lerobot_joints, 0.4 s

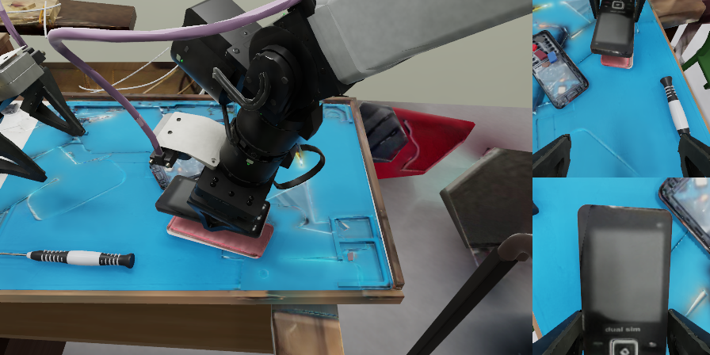R joints 54 107 66 -28 -6 -21, 225 33 55, 12 36 -93, 97 -25 3, 53. L joints 8 105 63 -71 47 117, 252 222 105, -16 -75 -64, -98 17 4, 71. Camera -62 -29 429, 66 2 -75, 5 -100 2
{"right_j1.pos": 54.1, "right_j2.pos": 107.0, "right_j3.pos": 66.1, "right_j4.pos": -27.7, "right_j5.pos": -6.5, "right_j6.pos": -20.5, "right_grip.pos": 59, "left_j1.pos": 7.9, "left_j2.pos": 104.5, "left_j3.pos": 62.8, "left_j4.pos": -70.6, "left_j5.pos": 46.5, "left_j6.pos": 116.8, "left_grip.pos": 80}

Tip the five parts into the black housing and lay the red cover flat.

{"right_j1.pos": 54.5, "right_j2.pos": 110.1, "right_j3.pos": 63.9, "right_j4.pos": -24.3, "right_j5.pos": -5.8, "right_j6.pos": -20.2, "right_grip.pos": 51, "left_j1.pos": 7.9, "left_j2.pos": 104.5, "left_j3.pos": 62.8, "left_j4.pos": -70.6, "left_j5.pos": 46.5, "left_j6.pos": 116.8, "left_grip.pos": 80}
